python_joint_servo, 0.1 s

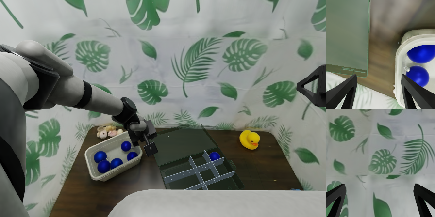R joints 50 71 126 -141 10 -68 -73, 319 -259 516, 79 -2 -61, 2 100 0, 89. L joints -71 27 -109 -73 -22 -8 -31, 461 142 109, 13 -4 -99, -45 89 -9, 56. Torso joints 720. Base. Camera 62 60 708, 71 0 -71, 1 -100 0
right.servo_j([0.864, 1.245, 2.208, -2.456, 0.173, -1.193, -1.276])
right.gripper.move(0.089)
left.servo_j([-1.246, 0.463, -1.902, -1.273, -0.387, -0.142, -0.540])
left.gripper.move(0.056)
torso.move(0.720)
base.move(0.000, 0.000, 0.000)

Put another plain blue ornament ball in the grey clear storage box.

left.servo_j([-1.245, 0.505, -1.907, -1.233, -0.411, -0.188, -0.491])
left.gripper.move(0.057)
